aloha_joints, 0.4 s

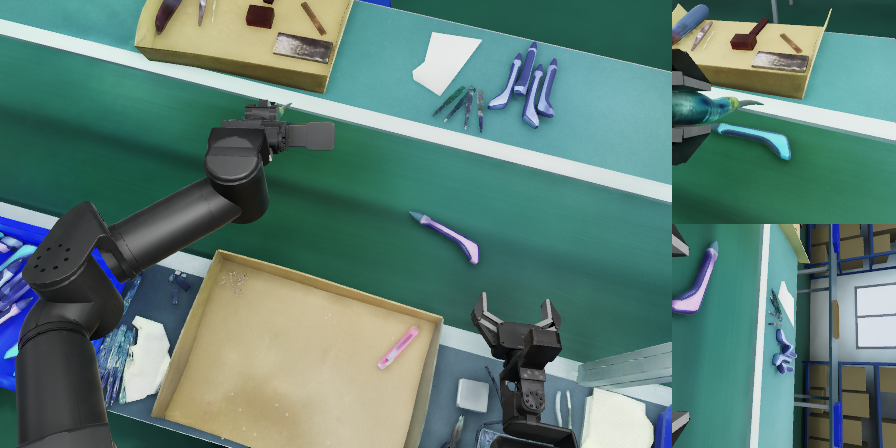R joints 18 -9 1 -107 -9 10 5, 462 -223 119, 95 16 -26, 16 -99 -2, 107. L joints -61 39 -71 -82 -17 53 -40, 649 290 184, 62 14 -77, -75 -19 -63, 28. Camera 155 24 1108, 33 9 -94, 27 -96 0
[-1.062, 0.681, -1.236, -1.437, -0.295, 0.925, -0.701, 0.26, 0.308, -0.165, 0.025, -1.868, -0.155, 0.170, 0.089, 1.00]

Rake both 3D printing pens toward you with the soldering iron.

[-1.005, 0.627, -1.230, -1.319, -0.278, 0.859, -0.617, 0.00, 0.308, -0.165, 0.025, -1.868, -0.155, 0.170, 0.089, 1.00]
